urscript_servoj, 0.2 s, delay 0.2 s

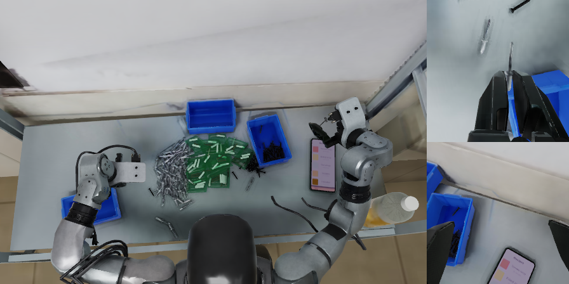R joints -67 -58 -8 11 -14 76 85, 374 -268 197, 71 32 -63, 39 -92 -3, 82. L joints -62 93 -44 -6 -13 22 -87, 246 263 77, -1 -13 -99, -100 -3 1, 7. Camera 51 25 989, 32 -1 -95, -2 -100 0
servoj([-1.1655, -1.0083, -0.1329, 0.1926, -0.2380, 1.3344, 1.4758]) # right
rq_move(0) # right
servoj([-1.0776, 1.6292, -0.7736, -0.0967, -0.2206, 0.3771, -1.5194]) # left
rq_move(233) # left

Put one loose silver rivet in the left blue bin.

servoj([-0.8776, 1.9974, -0.8619, 0.0642, -0.5154, 0.0083, -1.3753]) # left
rq_move(255) # left
